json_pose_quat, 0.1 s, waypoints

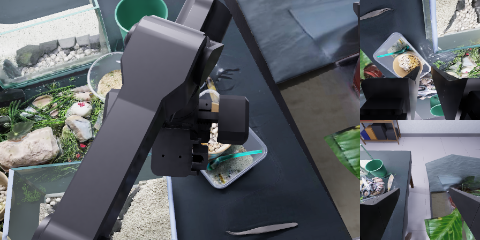R 355 -307 280, 77 0 -64, -1 -100 0, 86. L 317 16 164, 10 -5 -99, 41 91 -1, 19. Camera 90 96 718, 40 -15 -91, -35 -94 0
{"right": {"position": [0.355, -0.307, 0.280], "rotation": [0.000, 0.904, -0.004, 0.427], "gripper": 0.086}, "left": {"position": [0.317, 0.016, 0.164], "rotation": [0.053, 0.210, 0.976, -0.016], "gripper": 0.019}}

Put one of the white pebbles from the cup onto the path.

{"right": {"position": [0.355, -0.307, 0.281]}, "left": {"position": [0.323, -0.004, 0.147], "rotation": [0.050, 0.218, 0.975, -0.018]}}
